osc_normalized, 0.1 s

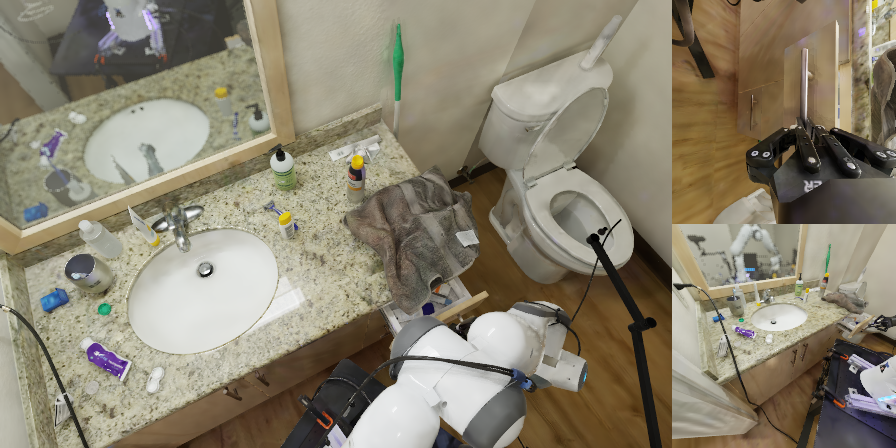R 526 -29 -80, 0 77 -64, 30 61 74, 13. Camera 99 64 1143, 37 27 -89, 59 -81 -1

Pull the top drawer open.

[-0.053, -0.106, 0.001, -0.078, 0.040, -0.001, 0.99]
